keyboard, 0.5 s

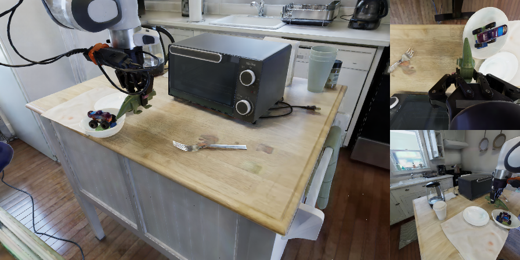R -188 330 681, 1 100 3, -82 -1 58, 43. Camera 412, -2 55 84, 100 4 0

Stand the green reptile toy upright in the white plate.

> a13 w13 q20 x39
